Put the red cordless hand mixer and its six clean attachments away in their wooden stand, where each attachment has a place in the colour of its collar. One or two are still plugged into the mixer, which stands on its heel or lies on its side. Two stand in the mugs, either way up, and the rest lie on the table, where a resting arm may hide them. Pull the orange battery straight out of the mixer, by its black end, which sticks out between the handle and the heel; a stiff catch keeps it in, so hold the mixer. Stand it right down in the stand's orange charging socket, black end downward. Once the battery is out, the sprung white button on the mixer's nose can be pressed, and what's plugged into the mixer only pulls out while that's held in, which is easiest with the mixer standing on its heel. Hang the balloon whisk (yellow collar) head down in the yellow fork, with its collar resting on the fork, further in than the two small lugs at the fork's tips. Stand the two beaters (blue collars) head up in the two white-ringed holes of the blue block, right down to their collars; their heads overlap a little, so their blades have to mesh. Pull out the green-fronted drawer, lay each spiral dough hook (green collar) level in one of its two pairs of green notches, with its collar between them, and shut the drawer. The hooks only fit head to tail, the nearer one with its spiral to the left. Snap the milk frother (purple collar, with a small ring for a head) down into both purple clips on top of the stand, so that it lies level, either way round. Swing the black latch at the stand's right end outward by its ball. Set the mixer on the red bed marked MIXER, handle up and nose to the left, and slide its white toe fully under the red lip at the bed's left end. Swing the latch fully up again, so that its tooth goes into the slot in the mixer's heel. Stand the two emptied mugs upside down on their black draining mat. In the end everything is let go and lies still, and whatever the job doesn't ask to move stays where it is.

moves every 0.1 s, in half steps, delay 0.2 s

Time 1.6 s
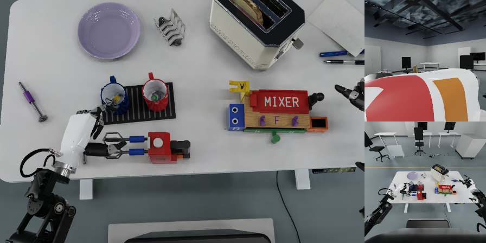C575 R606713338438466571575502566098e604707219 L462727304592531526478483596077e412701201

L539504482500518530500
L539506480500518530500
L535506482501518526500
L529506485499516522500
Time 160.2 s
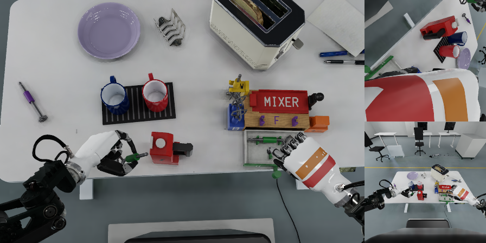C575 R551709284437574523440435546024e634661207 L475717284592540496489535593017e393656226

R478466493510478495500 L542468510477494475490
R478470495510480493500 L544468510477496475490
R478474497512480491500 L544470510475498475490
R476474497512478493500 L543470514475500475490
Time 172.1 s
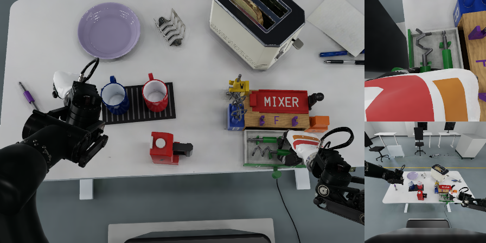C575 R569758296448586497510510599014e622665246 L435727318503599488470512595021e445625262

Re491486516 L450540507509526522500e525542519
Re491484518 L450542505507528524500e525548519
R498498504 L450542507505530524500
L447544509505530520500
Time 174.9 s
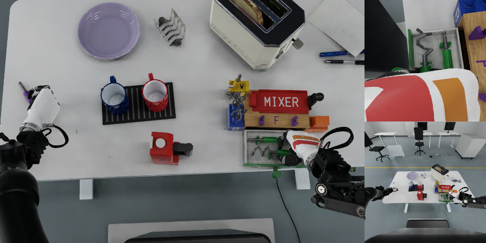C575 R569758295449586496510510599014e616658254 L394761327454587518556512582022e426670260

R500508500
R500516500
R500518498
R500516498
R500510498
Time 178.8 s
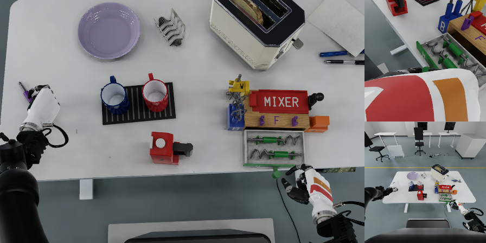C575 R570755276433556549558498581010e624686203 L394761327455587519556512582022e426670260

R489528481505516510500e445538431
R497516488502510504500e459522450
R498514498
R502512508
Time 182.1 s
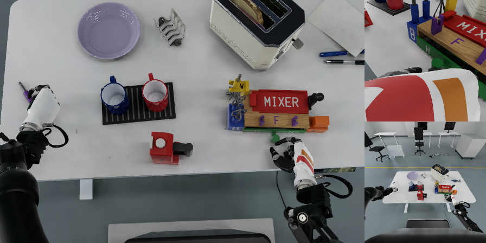C575 R567764302436550558567500574010e598711199 L394761327455587519556512582022e426670260

hold
hold
hold
R499492488 L498518502500500500496
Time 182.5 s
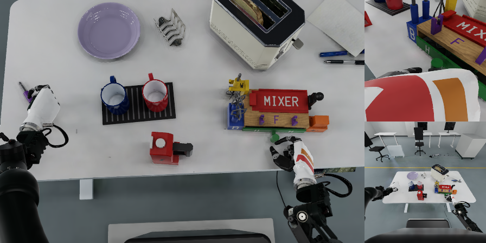C575 R567764302436550558567500574010e597711198 L394761327455587519556512582022e426672259

R499488476 L496534504
R503482472 L496538498
R503478476 L496528498
R501478482 L498522500
R503482486 L500518498
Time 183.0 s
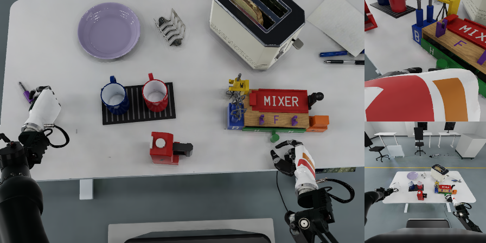C575 R566760298436549559567500574010e598710195 L393766328454587519556512582022e425678257

R503484490e487502481 L500512496
R502488492e483504483 L500510498
R500490492 L500510498
R502488494 L500510498
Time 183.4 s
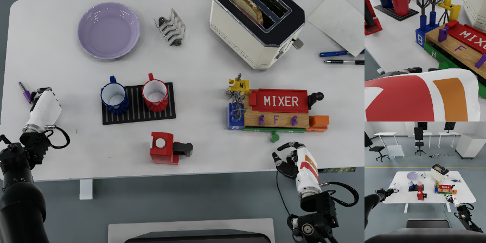C575 R566756296436549558567500574010e598709192 L393768328455587519556512582022e425683254

R502488494 L500510498
R502492494 L500508498
R502498496e489502489 L500506496500500500479
R502500496e486504491 L502502498500500500479
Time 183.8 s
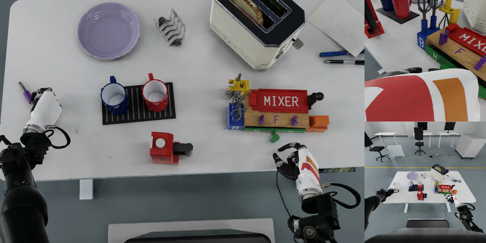C575 R566754295436549559567500574010e597709191 L393770328455587519556512582022e425685253

R500502498 L502504498
hold
Le492496498
Le492496500
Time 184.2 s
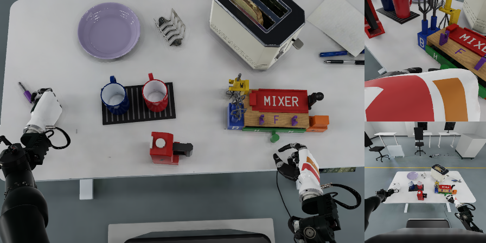C575 R566754295436549559567500574010e595710190 L393770328455587519556511582006e425685252

hold
L498502496
hold
hold
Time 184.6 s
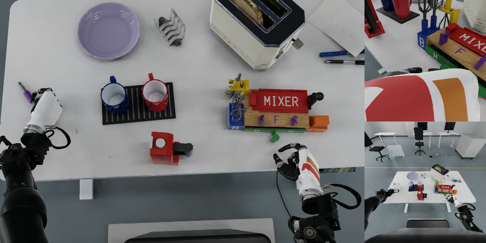C575 R566754295436549559567500574010e595710190 L393770328455587519556511582006e425685252

hold
hold
hold
L513498483500494500497
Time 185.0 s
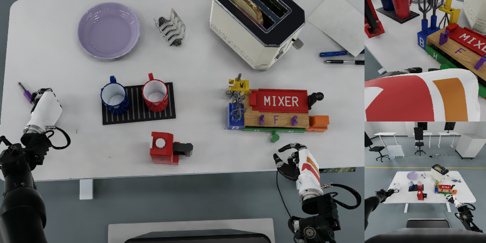C575 R566754295436549559567500574010e595710190 L393770328455587519556511582006e424684253

L526496467500488500497
L540496462498482500497
L544496462498474500497
L556496471500468498498
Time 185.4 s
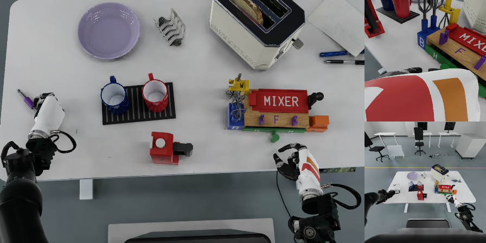C575 R566754295436549559567500574010e595710190 L396770322452587514548512587006e426677258

L559494481502468498498
L542494494502482498498e508488506
L534494500502486498498e502494502
L528494495504480498498
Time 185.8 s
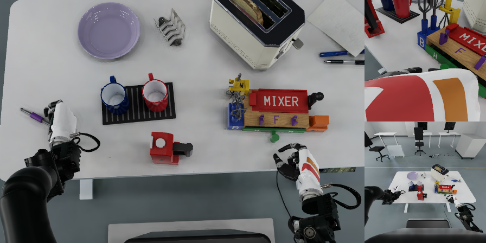C575 R566754295436550559567500574010e595710190 L405770316450587504531513594006e431671262

L534494500504482500498
L528494501504486500498
L524494503504490500498
L520496503506494502498
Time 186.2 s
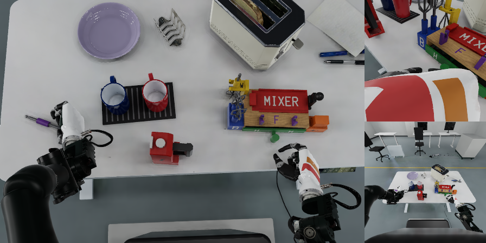C575 R566754295436550559567500574010e595710190 L411770314451587496516514598005e436671264

L522496505502498504498e554502507
L518496505502496500498e518498503
L518496505502492498498
L516498505502494500498
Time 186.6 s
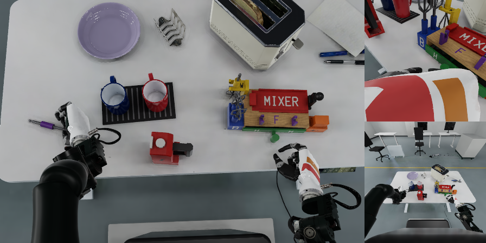C575 R566754295436550559567500574010e595710190 L414770313451587494510513599005e448671266

L512498507
L508496506
L504496506
L504498506
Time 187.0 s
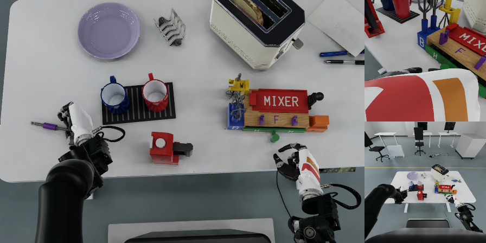C575 R566754295436550559567500574009e595710190 L416770312451587493507513599005e450671266

L504498506
L504496506
L502496504
L500498504
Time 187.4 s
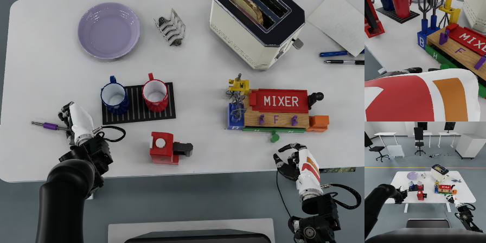C575 R566754295436550559567500574009e595710190 L416770313451587493507512599005e450671266

L500498504
L498498504
L498498500
hold
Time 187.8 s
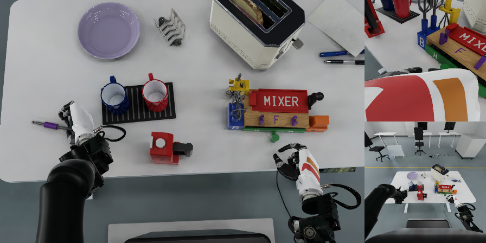C575 R566754295436550559567500574009e595710190 L416770313451587493507512599005e450671266

hold
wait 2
L500500502500500500520
L500500500500500500521
L500500500500500500512
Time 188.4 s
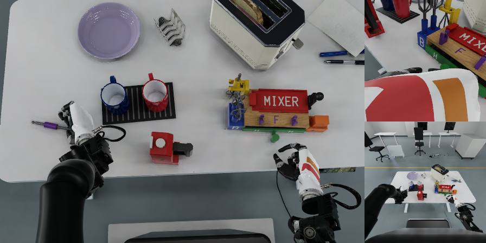C575 R566754295436550559567500574009e595710190 L416770313451587493507512599007e450671266

hold
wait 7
L498476500
L498454502500502498500
L492460508501506484513
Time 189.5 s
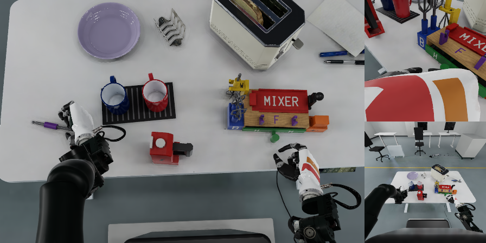C575 R566754295436550559567500574009e595710190 L416768313451587493507512599016e449669267

L484478509499510472513
L474486507498510468507
L476490507498510468500
L476492507498510470500
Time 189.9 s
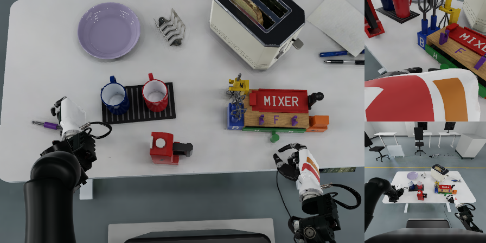C575 R566754295436550559567500574009e595710190 L414763314464593495515511598025e445661268

L478492509500510468500e415488476
L484496503501504482500e437494479
L484498501501502484500
L494500504499508478500
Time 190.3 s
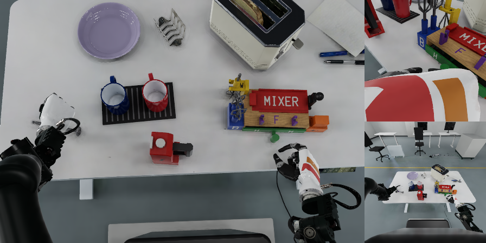C575 R566754295436550559567500574009e595710190 L409761316486599496524508597025e429657264

L482498505499504480500
L488498505499504480500e448514467
L488498505499506480500e446520463
L484498505499504478500
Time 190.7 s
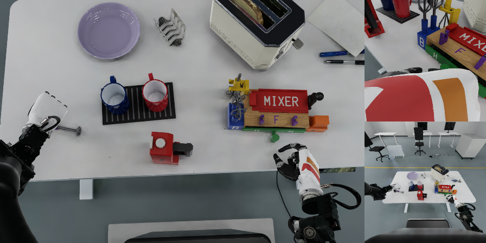C575 R566754295436550559567500574009e595710190 L408761317499600495530505595025e422658260

L490500501501504486500
L494500500
hold
hold
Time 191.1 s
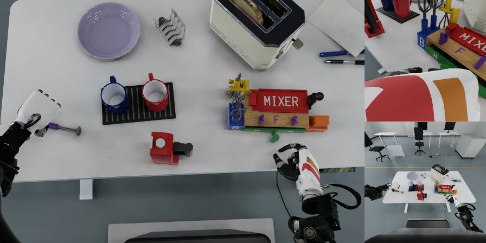C575 R566754295436550559567500574009e595710190 L405760317510599494534502594025e414662255

hold
L490514499500488492500
L478526499499478488500
L478528495499480490500
L488524497500488492500
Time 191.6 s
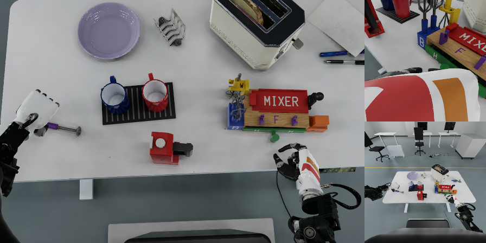C575 R566754295436550559567500574009e595710190 L404762318515599495528500596025e414664254

L494522498498492496500
L496520498498494498500
L498516500500496496500e495524486
L498516498e495524486
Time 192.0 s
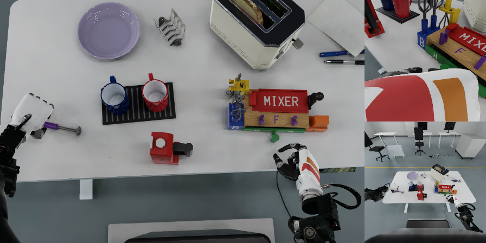C575 R566754295436550559567500574009e595710190 L401766317519598496519500598025e413671252

L498516498
L502516498
L502512498
L502506500
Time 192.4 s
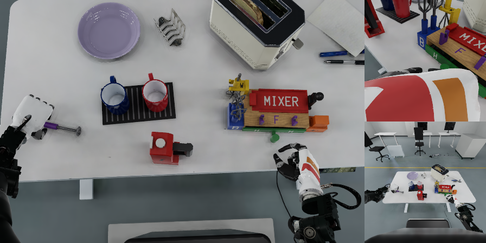C575 R566754295436550559567500574009e595710190 L401769317521598497518499598026e413675250

hold
hold
hold
hold
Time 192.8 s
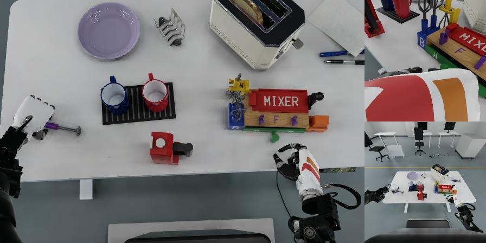C575 R566754295436550559567500574009e595710190 L401770317521598497518499598026e414677250

L502504498500500500477
L502506498500500500477
L502504500500500500494
L500502498500500500494
L500502498498500500494
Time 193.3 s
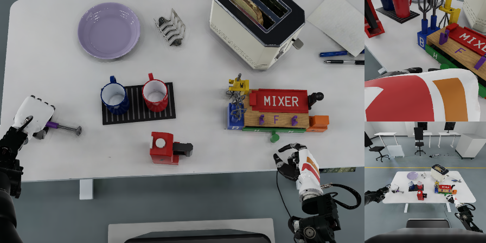C575 R566754295436550559567500574009e595710190 L401770318521598497518499598015e414677249

L500502498
hold
hold
hold
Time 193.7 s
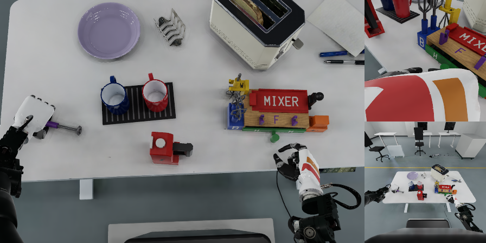C575 R566754295436550559567500574009e595710190 L401770318521598497518499598015e413675250

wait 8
L500474498
L500448498
L516428507502498492490
L536430508501498484490
L532448506501498486490
Re486504493 L538456506499498484490e481466487
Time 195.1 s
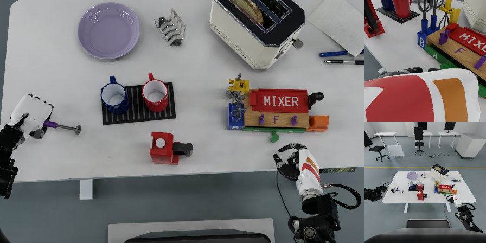C575 R566754295436550559567500574009e595710190 L404762316525597495517501599015e410666250

Re484504493 L552458503497496478490e479472483
L554456509499496478490
R494486508500494504525 L554460505497496478490
R485474517500486506525 L560458503497496476490
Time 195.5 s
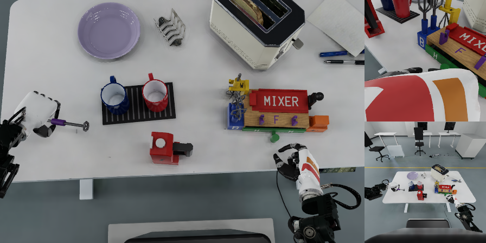C575 R566754295436550559567500574009e594710190 L413754315537592492515502599015e406658248

R485468523502484504514 L556460503499498476490
R485468523500484506505 L556458505499498476490
R485468525500484506500 L558458503497496476490
R487468525502486504500 L556458505497496476490
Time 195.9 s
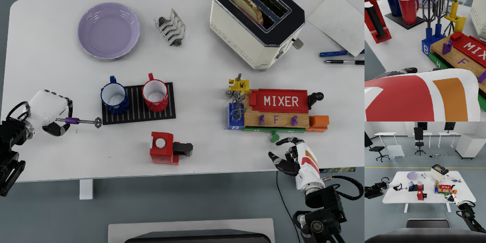C575 R563750297428547552560504580026e597710193 L425747314553584490513503599015e405654247

R485470523500486506500e501506528 L556458503497496476490
R483468523500484506500e500504532 L558458503497496476490
R483468523502486506500 L556460503497496478490e491498488
R485470523500486504500 L556460501497496476490e489500487
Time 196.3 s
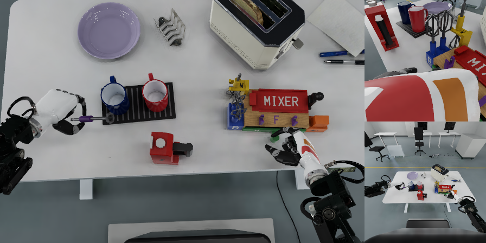C575 R558743302420543541549508587026e600710201 L439739313569571488511506599015e403651246

R483468523500484506500 L558460499497496474490
R485466523502484506500 L554464499497496478490
R485468521500484504500 L554464501497496478490
R483466521500484504500 L558462501497496474490
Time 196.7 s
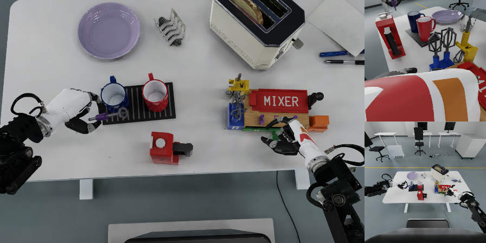C575 R555738306414540533540511591026e602709207 L449733312579560488510508599015e402651244

R483468521500486506500 L556466501497498476490
R483468519500486506500e528478543 L556470497495498478490
R481466519500484506500e534470548 L560466497495496476490
R485470517502484504500 L556470499497496478490
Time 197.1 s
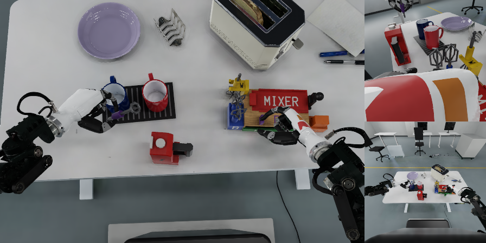C575 R551732309409536522529514595026e604708216 L461727311589544488509510599015e403652245

R481468515502484504500 L556472499497496476490e500522500
R477464513500482506500 L560470497495496474490e502526500
R479466513500484506500e524464541 L554476497495496478490
R479468513500486506500e530458542 L556476499497496478490
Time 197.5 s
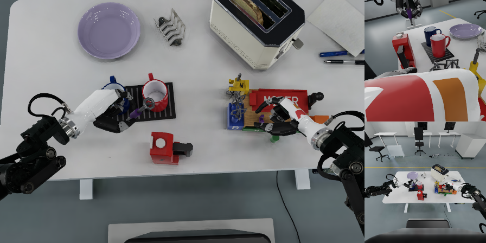C575 R547726312406532511517516597026e609703224 L473721310595527489508512599015e403655245

R481466511500484506500 L562474499495496474490
R480468507500484506500 L554478497495496476490
R478468505500484508500 L554478497495496476490
R474464505499482510500e514462537 L562476497495496474490
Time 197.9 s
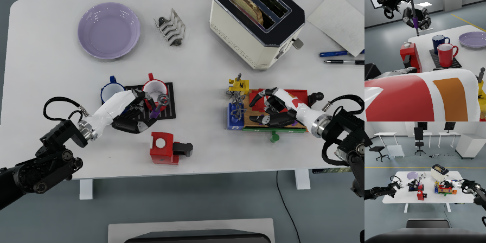C575 R542719314404527499504519598026e613695233 L487716309599508491508515599015e406661247

R476466505502486508500e518456533 L554480497497496478490
R484468501502486506500 L554482497495496478490
R474464493499484510500 L562478497495496474490
R476468493499486510500 L554480499497496478490
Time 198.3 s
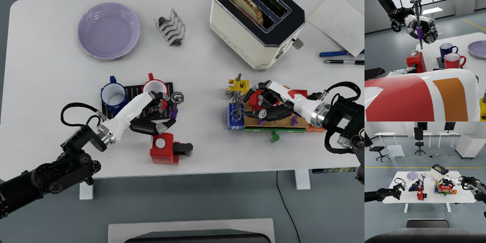C575 R538712315403521489493520598026e614689239 L499713308599490493508518598015e410667250

R473468489501486512500e505478518 L550484501495496478490e524546501
R473466487501486512500e507474516 L554482501495494476490e528552499
R480472491502488508500 L550484499495494478490
R486482493502492506500 L526490501499496488490
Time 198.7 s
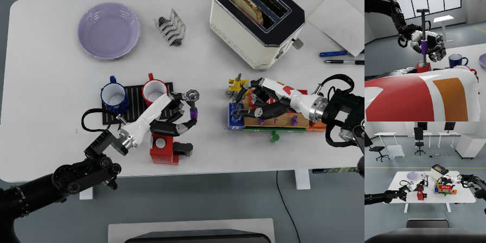C575 R534706313403513481484520597026e614687242 L510709307597474496510520598015e414674251

R484484491502492508500 L520490503498498492490
R483482489502492508500 L524488505499496490490
R484482491502494508500e504486506 L524488503499498488490
R486484491502494506500e506484506 L518492503499498490490
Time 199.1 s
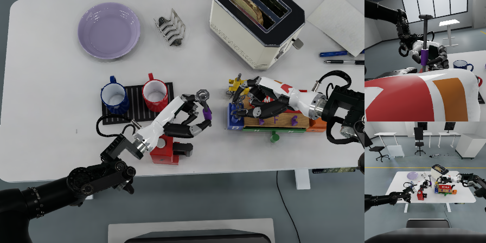C575 R532703312403509476478519596026e615685243 L517707306594465498510521597015e419680251

R490490491502494504500 L514492505498496494490
R490488491502494504500 L512492505498496496490
R490490493500494504500 L510492505500498494490e508518492
R488490493502494504500 L510494503500498494490e509522490
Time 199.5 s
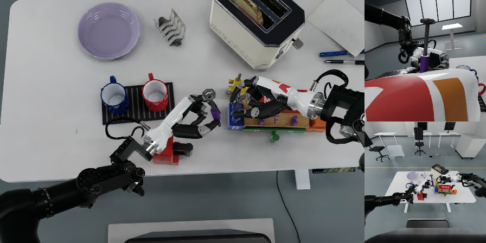C575 R530701310404506474475517595026e615683244 L522706306591459500510522597015e422684251

R488490491502496504500 L510496505498496494490
R490492491 L508496504
R492494496 L502496506
R494496496 L496498508
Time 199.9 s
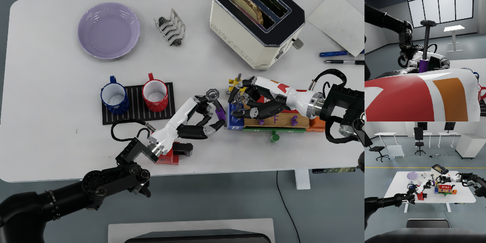C575 R529699310404504472473517595026e615683245 L524705305589455500511522597015e424687251

R494496496 L496498506
R494496496 L496498506
R494496496 L496498506
R496498496 L498498504
L498498504
hold
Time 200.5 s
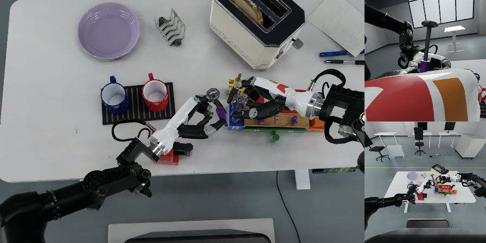C575 R528699310404504472473517595026e615683245 L524705306589455501510522597015e424687251

hold
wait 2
R488500497498500502500
R478502497
R476504495498500502500
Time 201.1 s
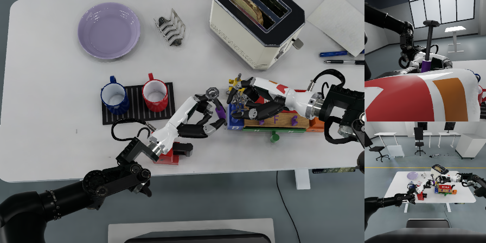C575 R528699309404503471472517595027e615684245 L524704306589455501510522597015e424687251

R482502495
R486502495
R486502497
R486504497e502490506
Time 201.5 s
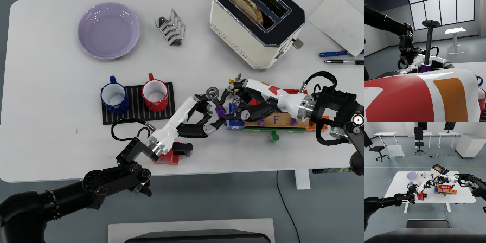C575 R523699308404502471472517595027e613685245 L524704306589455501510522597015e424687251

R486502495e504488506
R490500497
R496500500498500500476
R498500500498500500476
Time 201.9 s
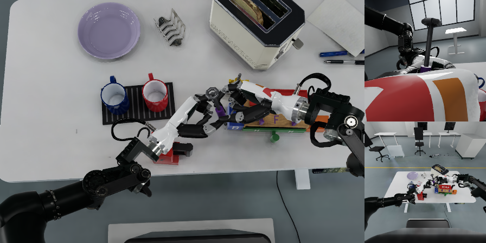C575 R521699307404502471472517594027e613684246 L524704306589455501510522597015e424687251

R500500500500500500494
R500500500500500500494
R500500500500500500494
hold
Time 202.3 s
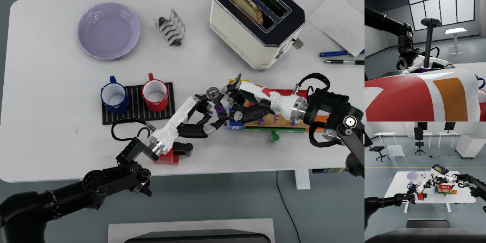C575 R520699307404501471472518594015e613684246 L524704306589455501510522597015e424687251

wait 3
L500500500500500500520
L500500500500500500520
L500500500500500500512
hold
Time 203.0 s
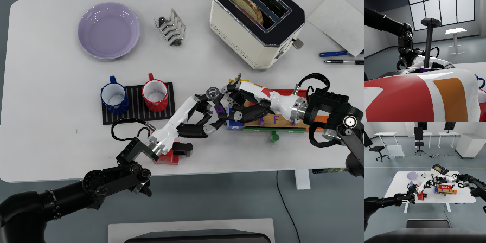C575 R520699307404501471472518594015e613684246 L524704306589455501510522597024e424687251

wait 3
L490512505
L482520509
L479524511
L490514505
